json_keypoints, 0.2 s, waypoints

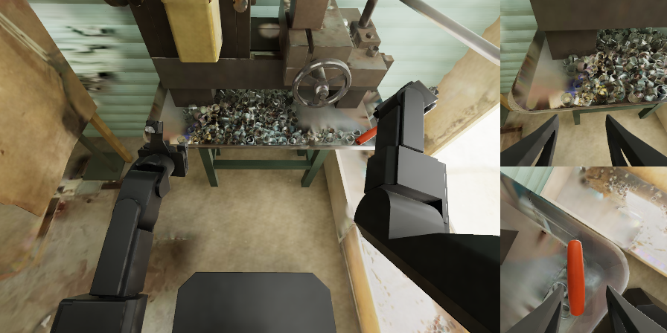R 656 -381 78, 32 -20 -92, -83 -53 -17, 44. L 556 216 112, 89 -8 -44, -9 -100 0, 48. Base. Camera 218 27 586, 50 -1 -86, 0 -100 1
{"right": {"points": [617.2, -356.9, 189.1, 682.2, -364.3, 83.6, 629.4, -398.4, 72.7]}, "left": {"points": [449.1, 225.6, 164.6, 553.3, 181.6, 111.8, 559.5, 249.6, 111.6]}, "base": [0.0, 0.0, 0.000]}

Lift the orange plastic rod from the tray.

{"right": {"points": [617.2, -357.1, 189.2, 682.4, -364.3, 83.6, 629.2, -398.7, 72.7]}, "left": {"points": [449.2, 225.6, 164.6, 553.4, 181.5, 111.9, 559.7, 249.5, 111.8]}, "base": [9.8, 0.9, -0.001]}
